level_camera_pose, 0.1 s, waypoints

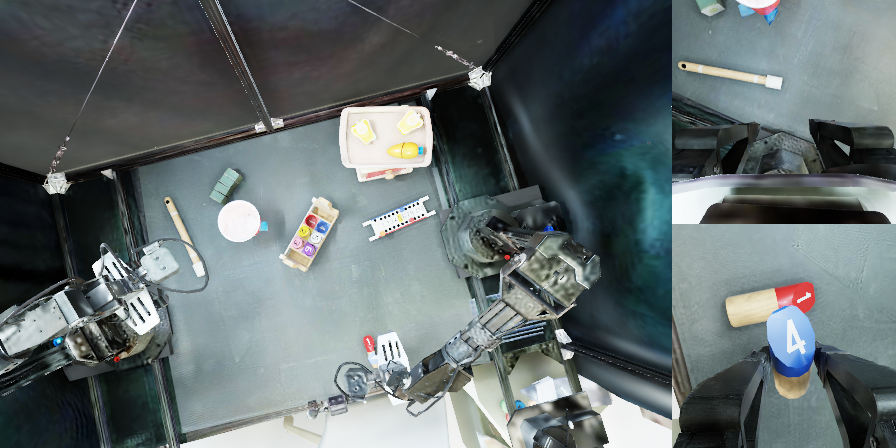R 114 920 -230, -19 98 3, -20 -7 98, 25. L -358 750 -58, 8 100 6, 61 0 -80, 45. Camera 1002, 0 100 9, 100 0 0
R528730193481598503480493598025 L410687236508600506561500420045

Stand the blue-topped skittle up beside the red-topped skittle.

R521728203444580523518485597000 L410687236508599506560500420046
